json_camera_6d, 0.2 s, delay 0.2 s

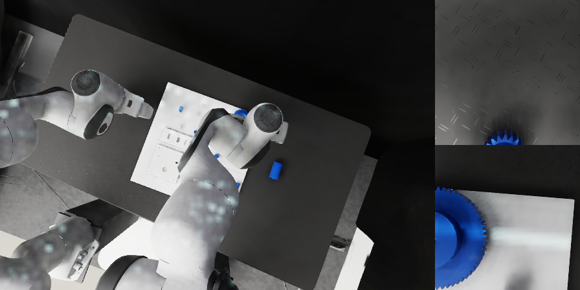R 119 -53 858, 1 3 100, 96 28 -1, 43. L -314 -135 888, 3 6 100, 94 33 -4, 38. Camera 910, 0 -5 -100
{"right": {"position": [0.119, -0.053, 0.858], "rotation": [0.276, -0.961, 0.031, 0.961, 0.276, -0.014], "gripper": 0.043}, "left": {"position": [-0.314, -0.135, 0.888], "rotation": [0.336, -0.941, 0.047, 0.942, 0.334, -0.044], "gripper": 0.038}}

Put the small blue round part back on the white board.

{"right": {"position": [0.138, -0.012, 0.818], "rotation": [-0.076, -0.996, 0.053, 0.997, -0.075, 0.003], "gripper": 0.078}, "left": {"position": [-0.312, -0.142, 0.894], "rotation": [0.345, -0.937, 0.047, 0.939, 0.345, -0.020], "gripper": 0.038}}
